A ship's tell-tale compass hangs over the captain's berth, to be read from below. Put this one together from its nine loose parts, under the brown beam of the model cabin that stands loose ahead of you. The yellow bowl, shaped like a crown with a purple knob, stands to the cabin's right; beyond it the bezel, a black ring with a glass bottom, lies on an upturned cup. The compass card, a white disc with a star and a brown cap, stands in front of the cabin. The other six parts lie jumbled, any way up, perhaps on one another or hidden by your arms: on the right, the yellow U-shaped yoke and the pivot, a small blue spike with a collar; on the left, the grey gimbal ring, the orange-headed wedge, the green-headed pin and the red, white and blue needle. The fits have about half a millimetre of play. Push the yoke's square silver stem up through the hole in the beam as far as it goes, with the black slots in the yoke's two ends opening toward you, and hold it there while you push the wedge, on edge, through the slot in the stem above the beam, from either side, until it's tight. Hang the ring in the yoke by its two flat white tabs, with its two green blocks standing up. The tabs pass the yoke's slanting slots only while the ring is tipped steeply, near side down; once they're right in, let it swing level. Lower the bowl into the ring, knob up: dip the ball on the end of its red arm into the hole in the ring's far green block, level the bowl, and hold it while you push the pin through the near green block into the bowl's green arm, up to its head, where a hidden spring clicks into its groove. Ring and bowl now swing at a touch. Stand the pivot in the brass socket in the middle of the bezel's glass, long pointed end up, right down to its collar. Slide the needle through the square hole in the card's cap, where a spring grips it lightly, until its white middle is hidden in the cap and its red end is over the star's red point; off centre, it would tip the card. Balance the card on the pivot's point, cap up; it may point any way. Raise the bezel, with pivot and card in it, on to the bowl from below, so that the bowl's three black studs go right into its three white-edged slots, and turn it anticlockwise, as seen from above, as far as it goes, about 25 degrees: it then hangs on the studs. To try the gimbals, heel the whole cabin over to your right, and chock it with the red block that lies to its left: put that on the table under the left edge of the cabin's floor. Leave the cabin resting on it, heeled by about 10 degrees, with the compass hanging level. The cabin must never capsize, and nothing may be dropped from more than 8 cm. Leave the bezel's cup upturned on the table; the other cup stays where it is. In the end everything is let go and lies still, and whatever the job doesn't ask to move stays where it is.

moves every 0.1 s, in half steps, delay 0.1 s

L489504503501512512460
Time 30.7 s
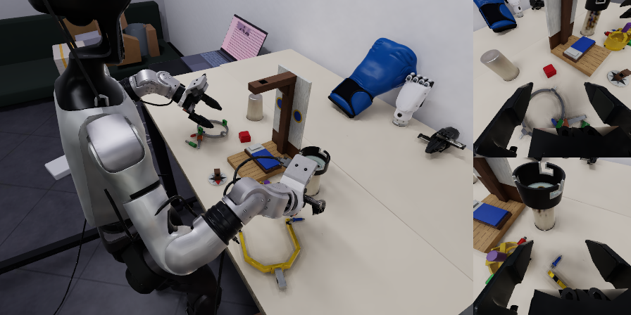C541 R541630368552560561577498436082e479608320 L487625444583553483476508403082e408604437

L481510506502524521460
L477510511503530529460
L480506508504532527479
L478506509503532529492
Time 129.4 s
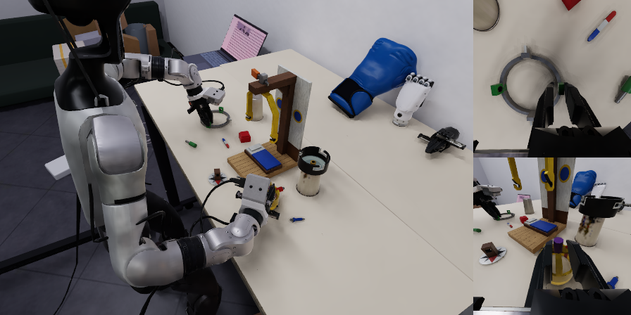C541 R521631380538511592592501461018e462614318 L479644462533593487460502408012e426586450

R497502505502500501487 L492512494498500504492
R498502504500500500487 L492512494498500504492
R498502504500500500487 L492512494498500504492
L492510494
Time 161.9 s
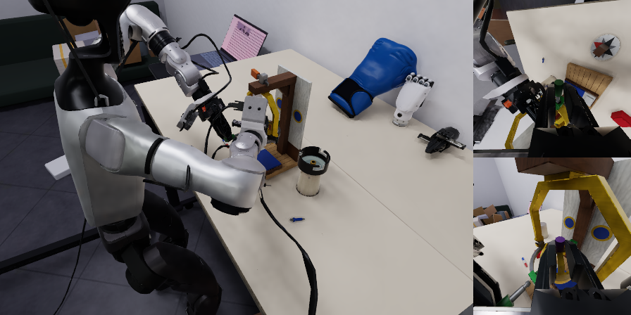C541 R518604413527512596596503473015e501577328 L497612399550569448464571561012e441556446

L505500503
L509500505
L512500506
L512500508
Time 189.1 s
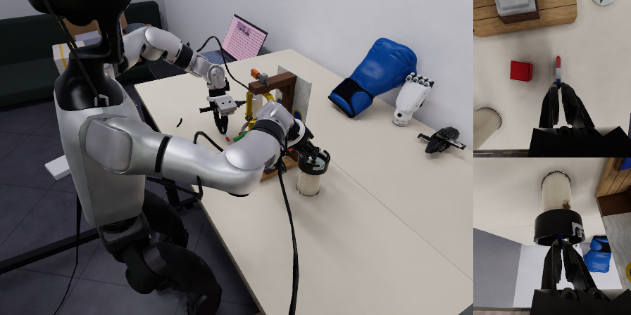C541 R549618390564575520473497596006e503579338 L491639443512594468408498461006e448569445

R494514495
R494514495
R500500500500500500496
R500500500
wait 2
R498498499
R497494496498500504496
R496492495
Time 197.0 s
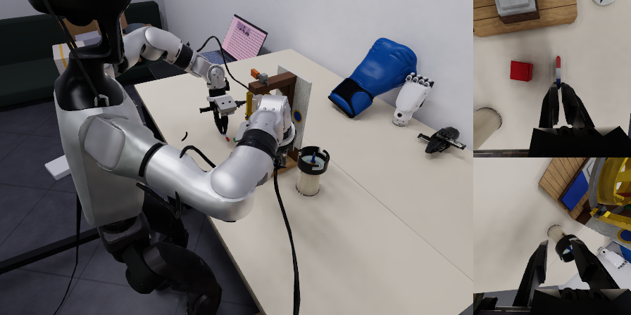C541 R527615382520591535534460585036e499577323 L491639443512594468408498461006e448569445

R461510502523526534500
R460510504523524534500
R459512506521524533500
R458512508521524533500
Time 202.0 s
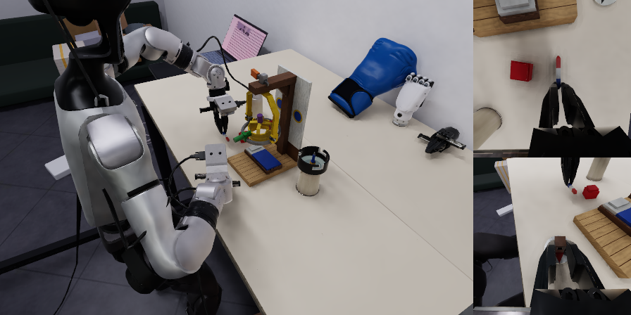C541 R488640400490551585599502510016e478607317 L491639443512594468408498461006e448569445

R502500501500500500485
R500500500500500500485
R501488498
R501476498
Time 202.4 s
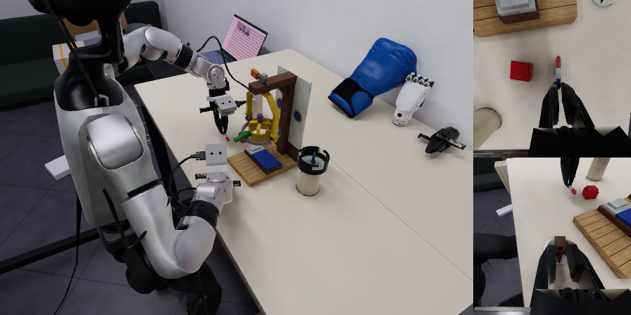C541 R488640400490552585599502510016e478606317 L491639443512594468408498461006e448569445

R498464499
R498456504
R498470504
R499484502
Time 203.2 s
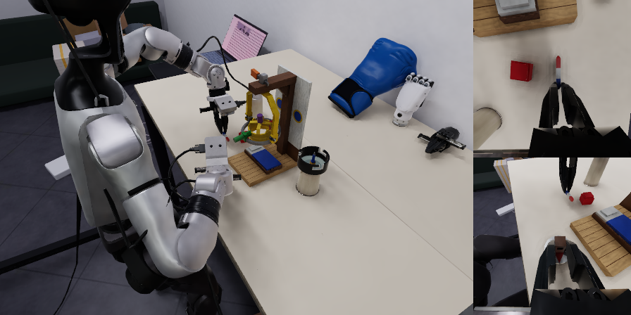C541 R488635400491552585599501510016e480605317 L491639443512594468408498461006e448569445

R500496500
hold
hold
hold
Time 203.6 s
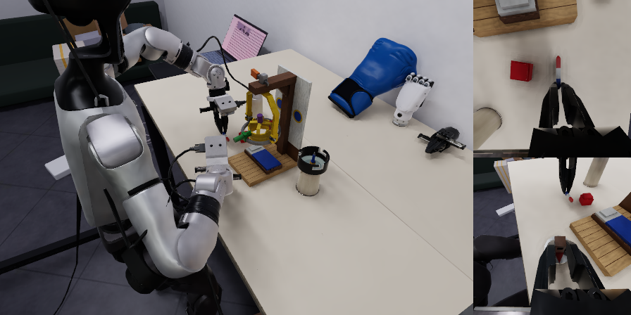C541 R488635400491552585600501510016e480605317 L491639443512594468408498461006e447568446

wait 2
R498494504503498490490 L485478512500498496494
R499486506504496479490 L468456524500496491494
R497482510505494473490 L455444526501498489494
R499484511506494471490 L455442509500502491494
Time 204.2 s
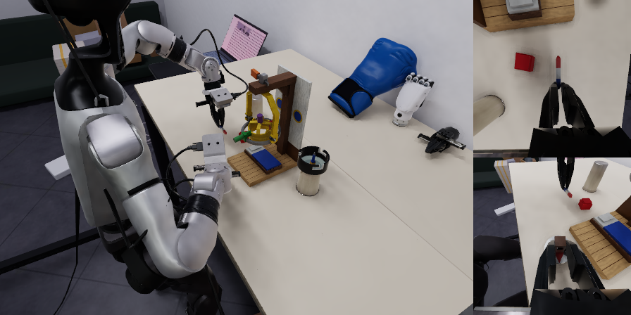C541 R488632401493550586599493512016e480604316 L487632447518593469410503457006e441564448

R499482511507494470490 L459438497498502490494
R502482510507494470490 L459436492499502488494
R499480511507494470490 L464438477500502491494
R501482512507496470490 L473438464500502491494
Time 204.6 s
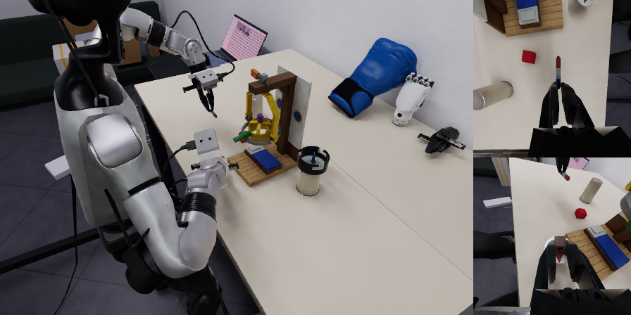C541 R488630403498548588597479514016e481604316 L482620448526591469411510456006e429557449

R499482511507496470490 L478438455500502491494
R499480511507494468490 L483442449499500493494
R499480511507494468490 L492444440499500493494
R501480512507494468490 L497448436501500494494
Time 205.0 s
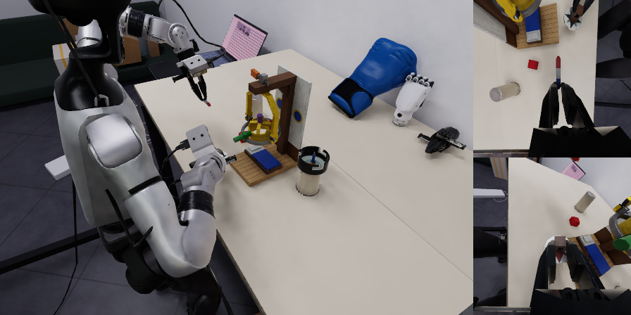C541 R488626405503544590591462516016e482604317 L478608442533589470413517455006e419553448

R500476513509494464490 L505464437
R500474513509494460490 L514482442
R499470515511492456490 L510496463e519498503
R499470515509492455490 L506498480e507504504
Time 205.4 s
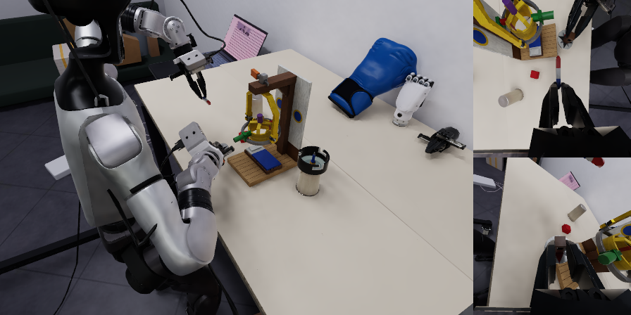C541 R488621407509537592578440517016e483603318 L480602431535589470413520455006e418551447

R499470515509492455490 L501500494
R499470515511492456490
R499472515512494454490 L499506497
R499470515512492454490 L499506497
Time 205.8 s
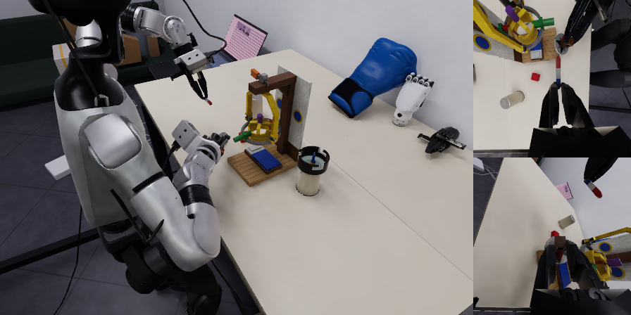C541 R487616410512529595560422516016e485602320 L481601431537588470413520454006e419552447

R499470515510494454490 L498506499
R498470517512494454490 L498504499
R501472516512494454490
R501470516512492454490
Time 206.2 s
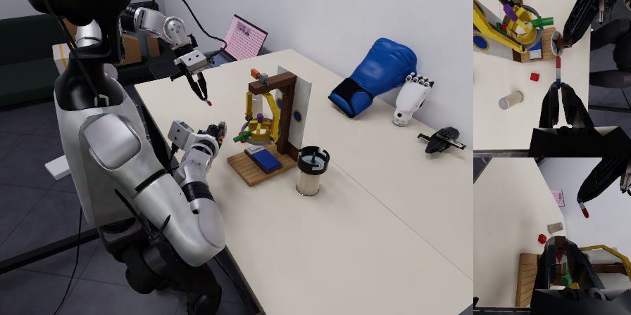C541 R487612412513521597540409514016e487602321 L480602431536588470413520454006e419552447

R499470515512492454490
R499470515512494454490
R501480512507498470490
R501482512507498472490
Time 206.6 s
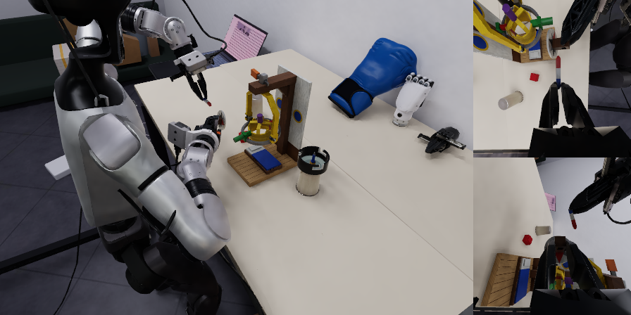C541 R486607415512511599515402509016e489601323 L480602431536588470413519454006e419552447

R502482510507498472490e501504507
R503480511508496471490
R503484508506498480490
R504486506506498480490
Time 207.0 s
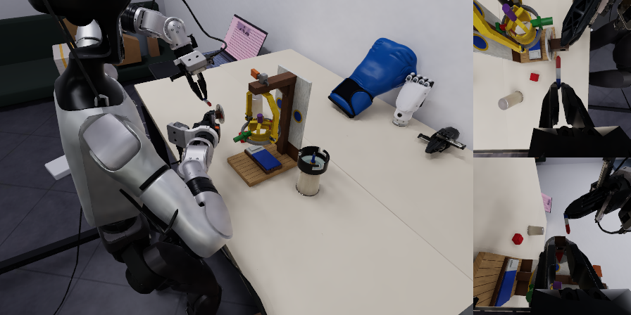C541 R486604416510506599500400506016e490601325 L480602431536588470413519454006e419552447

R504484509506498479490
R502480510508498475490
R503484508507498477490
R502488505505498485490
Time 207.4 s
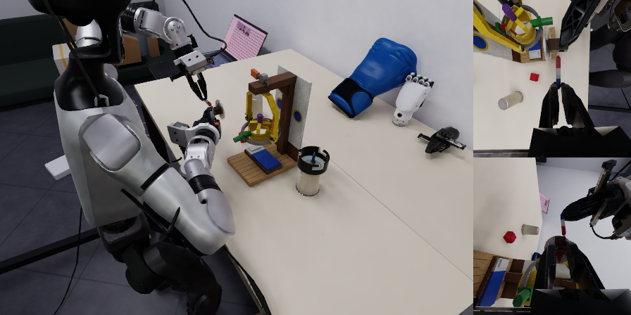C541 R486602417509503600491401504016e491600325 L480602431536588470413519454006e419552447

R503492504503500490490
R504496502503502495490
R504496502
R504496502
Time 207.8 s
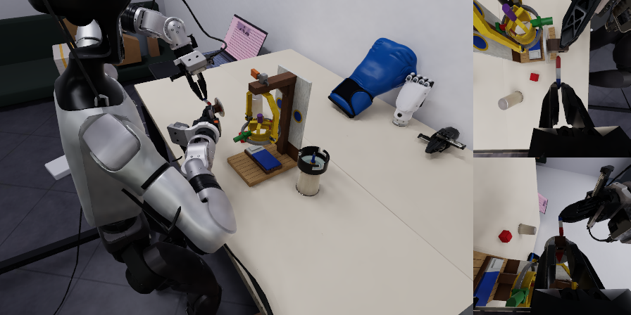C541 R486601418508501600486401503016e491600326 L480602431536588470413519454006e419552447

R504496502
R504498502
hold
hold
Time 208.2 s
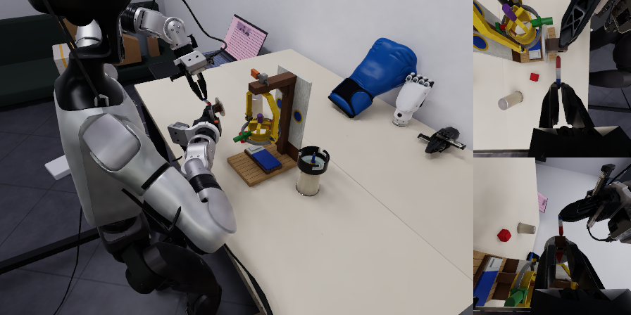C541 R486601418509501600485401502016e491600326 L480602431536588470413519454006e419552447

hold
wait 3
L502504496499502497494
L504506493497504496494
L505506491
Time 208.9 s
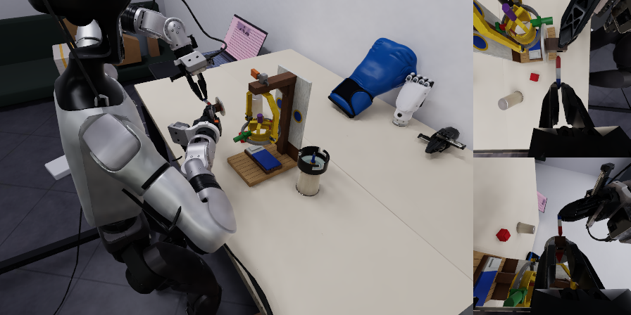C541 R486601418509500600485401502016e491600326 L480602430536588469413520455006e419552447

L504502493
L502500492
L502500492
L502498492
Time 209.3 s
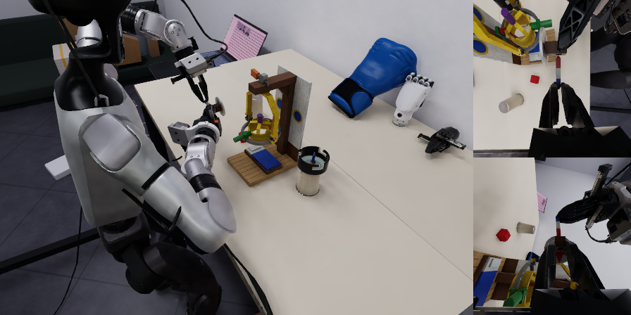C541 R486601418509500600485401502016e491600326 L481603429536588469413521456006e419552447

L502496492
L504496488
L507496486
L508494484
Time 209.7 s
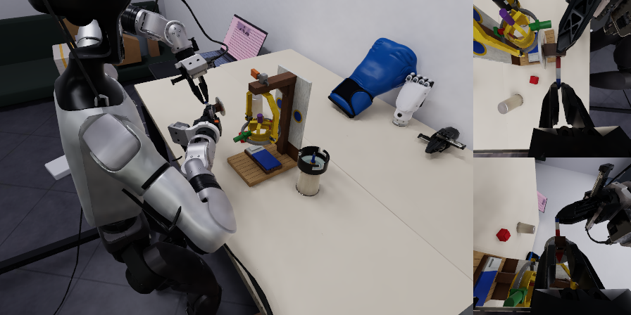C541 R487601418510501600485401502016e491600326 L481603428536588469413520456006e420551447

R497498501 L507494481
R496496500 L508492479
R496494500 L506492479
R496494500 L508492479
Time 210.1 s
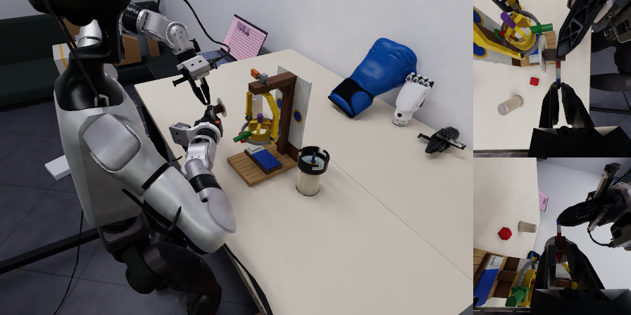C541 R487602418510502599485401503016e491600326 L483603426536588469413520455006e422551447

R497494501 L508490479
R496494500 L509490478
R496494500 L509488473496506498494
R495494502 L500500500500500500494
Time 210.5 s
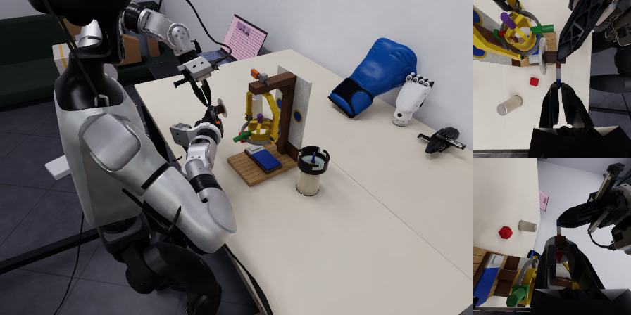C541 R488602418511502599485401504016e491600326 L483604426536589471414519453006e424550447

R492492503 L500500500
R492492503
R495494502
R495492502 L502498496
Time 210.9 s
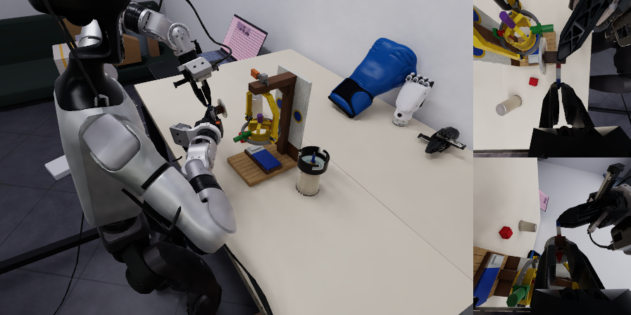C541 R487602418511502599485401504016e491600326 L483604426535589471414519453006e424550447

R495494502 L502498496
R495494502 L505498496499506497494
R495494502 L506498496497512496494
R495494502 L509496491497512496494
R495496502 L508498484497508496494
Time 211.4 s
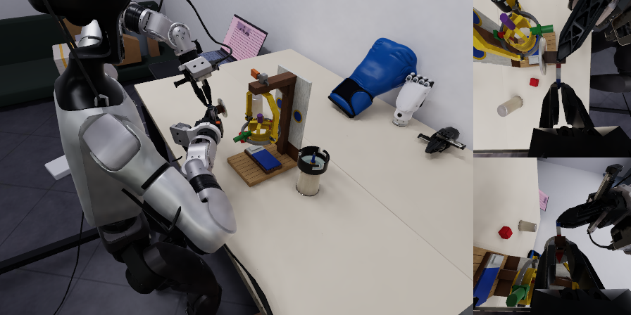C541 R488602418511502599485401504016e491600326 L483603426535589470413519455006e424550447

R493496501 L506498483
R493496501 L509498478
R490494502 L509496473
R490494502503494499490 L509494473
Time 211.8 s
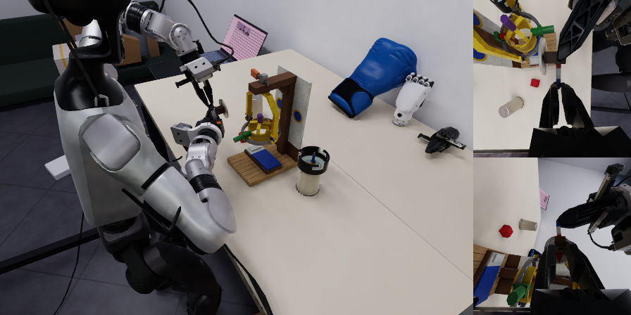C541 R488602418513503599485401505016e491600326 L484604426535589471413520455006e425550447

R487492503503494499490 L511492470495506497494
R485492503504492500490 L500500500500500500494
R485492503504492500490 L500500500
R485490503504492500490
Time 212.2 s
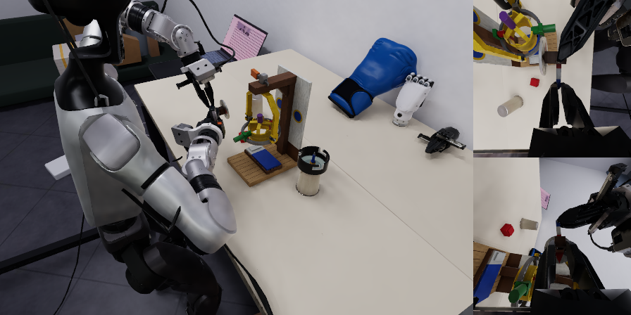C541 R489602417512503599485401505016e491600326 L485604426534590472413519454006e426550447

R489492503504494500490 L505498496
R489490503505496498490 L505498496
R489490503505496498490 L503496499497508496494
R489490503505496498490 L500494504493514492494
